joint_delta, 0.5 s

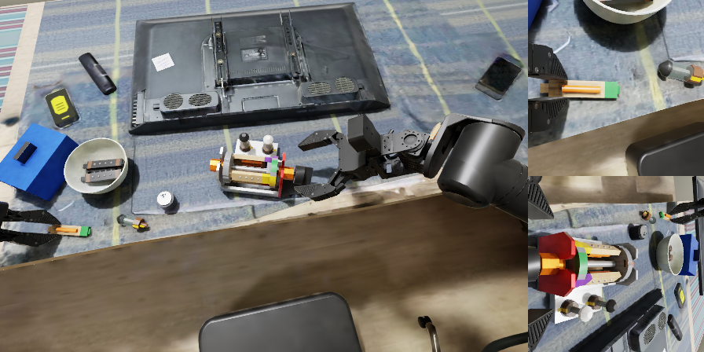R joints -40 -68 47 -123 -54 35 30, 439 -89 87, 24 75 -62, 96 -30 1, 100. L joints -69 79 -77 -66 11 -30 -76, 415 497 24, 9 -29 -95, -96 22 -15, 21. Camera 184 30 691, 38 -7 -92, -17 -98 0

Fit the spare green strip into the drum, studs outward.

R500500500500500500500501 L479514513476512517463479
